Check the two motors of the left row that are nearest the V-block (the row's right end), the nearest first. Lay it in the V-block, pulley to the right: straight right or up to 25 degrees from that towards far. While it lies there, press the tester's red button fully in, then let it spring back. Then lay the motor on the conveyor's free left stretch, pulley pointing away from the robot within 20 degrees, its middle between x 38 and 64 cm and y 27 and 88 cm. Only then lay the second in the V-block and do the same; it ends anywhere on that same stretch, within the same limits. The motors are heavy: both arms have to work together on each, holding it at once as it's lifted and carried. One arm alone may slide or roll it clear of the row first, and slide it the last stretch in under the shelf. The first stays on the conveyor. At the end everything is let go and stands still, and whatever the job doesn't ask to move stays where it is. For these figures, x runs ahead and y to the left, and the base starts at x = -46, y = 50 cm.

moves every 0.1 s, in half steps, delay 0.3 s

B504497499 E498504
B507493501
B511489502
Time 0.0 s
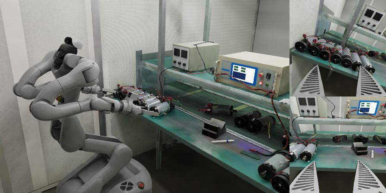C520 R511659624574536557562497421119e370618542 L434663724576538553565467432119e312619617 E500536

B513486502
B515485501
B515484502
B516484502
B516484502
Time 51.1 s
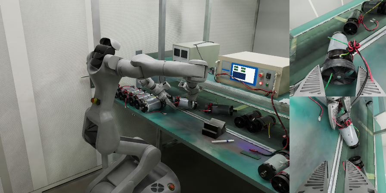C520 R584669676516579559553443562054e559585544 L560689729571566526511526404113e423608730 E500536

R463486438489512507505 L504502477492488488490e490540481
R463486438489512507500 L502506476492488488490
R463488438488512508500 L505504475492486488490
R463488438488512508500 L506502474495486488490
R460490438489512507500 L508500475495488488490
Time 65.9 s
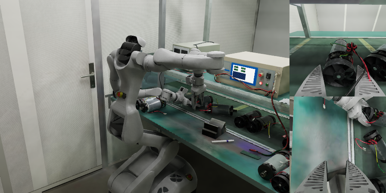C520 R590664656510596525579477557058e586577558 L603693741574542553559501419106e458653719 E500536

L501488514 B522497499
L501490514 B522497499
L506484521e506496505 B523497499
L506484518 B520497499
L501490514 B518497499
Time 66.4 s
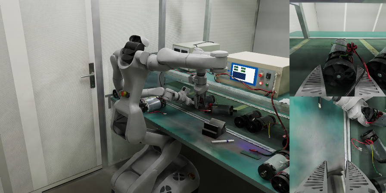C520 R595664659510596525579477557058e591577561 L608693745574542553558501419105e462653722 E500536

L503490515 B515497499
L501488514 B510497500
L505486519 B506498499
L506484521e506496505 B505498499
L506484518 B505498499
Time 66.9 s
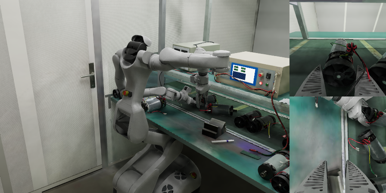C520 R598664662510596525579477557058e594577564 L611693747574541553558500419105e466653725 E500536

L503490513 B505498500
L501490511
L501490514
L501492511
L500492510
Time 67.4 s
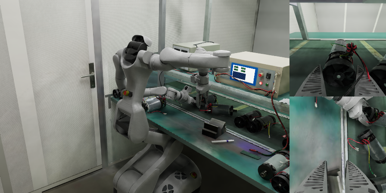C520 R599664662510596525579477557058e594577564 L612692748574541553558501419105e467653725 E500536

L500492510
L500492510
L498496509
L494498508
L494502508
L493506505e489514473
L495504506501498498516e489514473
L495506503500498500516
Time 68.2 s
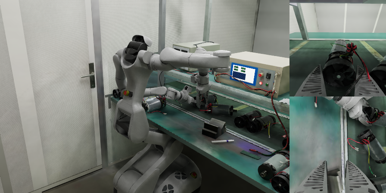C520 R599664662510596525579477557058e595577564 L613692748574541554558500419105e467653725 E500536

L493506502500500503514
L492516494
L494516495
L494516495
L494514495
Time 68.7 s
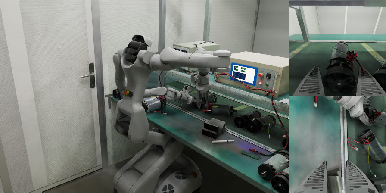C520 R599664662510596525579477557058e595577564 L613690750574538555559500419119e466654722 E500536

L473504480
L450496463
L457496467e457516461
L456488469e456518453
L449480458
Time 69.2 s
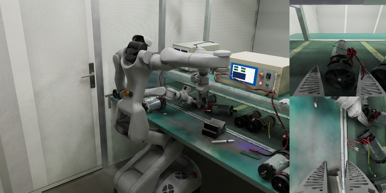C520 R599664662510596525579477557058e595577564 L610691748574540555559501419119e463655722 E500536

L463484467
L461472475e464510459
L453456469e459512446
L452446458
L457438464
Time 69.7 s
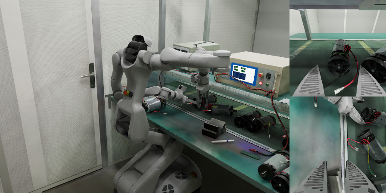C520 R599664662510596525579477557058e595577564 L599686741574540554559501419119e453657714 E500536

L476460485e485506464
L492488494e493504471
L498502496
L500498497
hold
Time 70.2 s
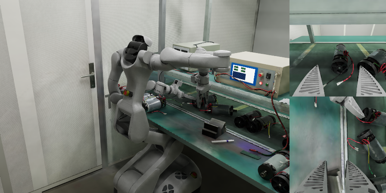C520 R599664662510596525579477557058e595577564 L591675735574540554559501419119e447659705 E500536

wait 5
B496499500
B492500500
B487501500
B482502500
B480503500
B479504501
B479504501
B479505500
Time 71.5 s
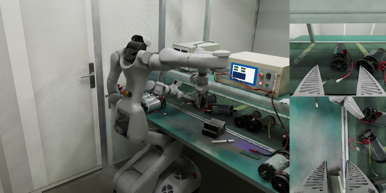C520 R597664661510596525579477557058e593577563 L589675733574540554559501419119e445659702 E500536

B478505500
B478505500
B478505501
B478505501
B478505501
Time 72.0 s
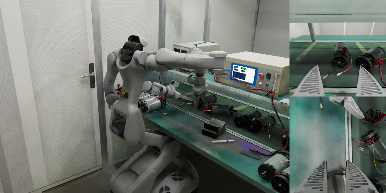C520 R592664658510596525579477557058e588577560 L583675730574540554559501419119e440659699 E500536

B479505500
B479506500
B479506501
B478506501
B478506500
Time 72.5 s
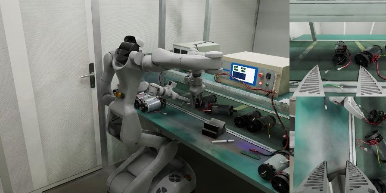C520 R586664654510596525579477557058e582577556 L578675726574540554559501419119e434659696 E500536

B478505501
B478505501
B478505501
B479505501
B479505501
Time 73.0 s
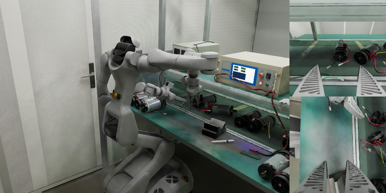C520 R581664651510596525579477557058e577577553 L572675723574540554559501419119e429659693 E500536

B479505501
B479506501
B478506501
B478506501
B478505501
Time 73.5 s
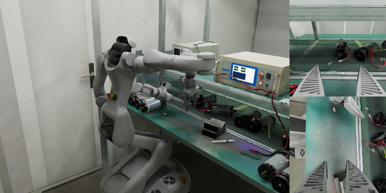C520 R575664648510596525579477557058e571577550 L567675720574540554559501419119e423659689 E500536

B478505501
B478505501
B478505501
B478506501
B479506501
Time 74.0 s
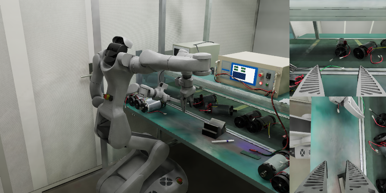C520 R570664645510596525579477557058e566577547 L561675717574540554559501419119e418659686 E500536

B479506501
B479505501
B479505501
B478505501
B478505501
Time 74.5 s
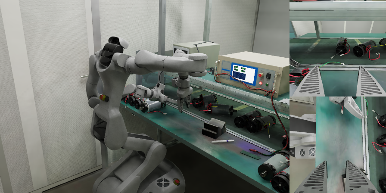C520 R564664642510596525579477557058e560577544 L555675714574540555559501419119e412659683 E500536

B478506501
B478506501
B478506501
B478505501
B479505501
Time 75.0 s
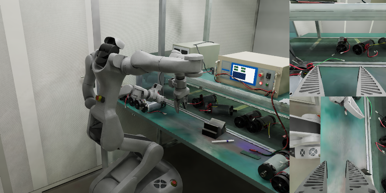C520 R559664639510596525579477557058e555577541 L550675711574540555559501419119e406659680 E500536

B479505501
B479505501
B479505501
B478506501
B483505501
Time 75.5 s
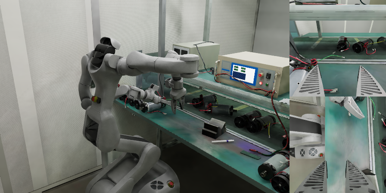C520 R553664636510596525579477557058e550577538 L544675708573540555559501420119e401659677 E500536

B488504501
B493503500
hold
hold
hold
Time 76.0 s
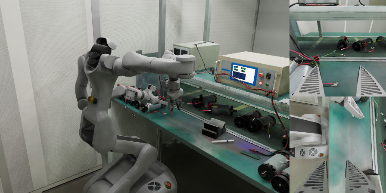C520 R548664634510596525579477557058e545577536 L539675706573540555559501420119e396659674 E500536

hold
R481502523502512507500 L507482511503514505500
R461504546504524511500 L510464522507528511500
R470514530499520510500e539446562 L507468519508520506500
R460516535498524512500e536444572 L506472521508520509500
R461506553504526511500 L509472526507530514500e509476570
R458508559504530514500 L506462539512534513500
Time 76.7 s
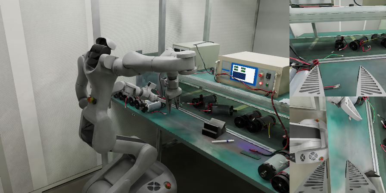C520 R545664638508596527584479551058e549572541 L540672708577542547550505414119e395657681 E500536

R459512557504530514500 L503466539512534513500
R462510557504528511500 L499470544513534516500
R461508556504528514500 L498472548513534516500e484398625
R461510553504528514500 L495478556514534514500e471372622
R462512552504528514500 L494476569515532513500
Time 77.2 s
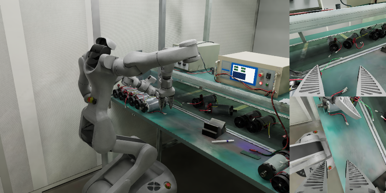C520 R534666651503596528596489527058e555563557 L541666714582549528524515404119e395647700 E500536

R460512550504528514500 L490482568514532514500
R460512550504530514500 L489482566513532516500
R462512552504530514500 L486482572514532514500
R461512553504530514500e508524541 L489478572514532512500
R461512553504528514500e509528539 L489482572514532512500
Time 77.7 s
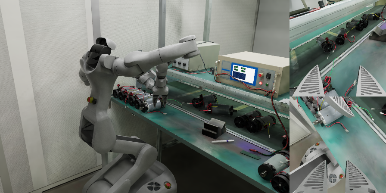C520 R524668664499595532600501501058e558560569 L539664723580560505489523403119e390620724 E500536

R459516546503528515500 L492482569514532512500
R462514549504530517500 L494480563512532510500
R462514552506530515500 L495482559512532510500
R463514550504530514500 L497488553512532510500
R460514547504530514500 L500492547509534511500
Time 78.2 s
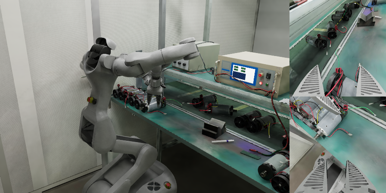C520 R514670677495593536596514476058e559564580 L535665735569571487456527414119e393599733 E500536

R462516549504530514500 L499496541509534511500
R460516547504528517500 L501500540511534509500
R463518547504528517500 L500508534509534511500
R464518546503530515500 L498514530509534511500e582458509
R477512525501518508500 L504502519506522505500e553456505
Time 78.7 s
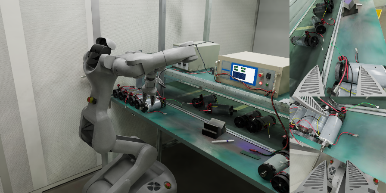C520 R505673691494591542584527452058e560571590 L531669746553581474429526434119e406595736 E500536

R479512522502514507500 L509482526507518501500
R480510527502518510500 L500504518506520505500
R480512527502518510500 L503502518506520505500
R487510515500512506500 L511486515506512500500
R488508511500510506500 L517476511504504495500
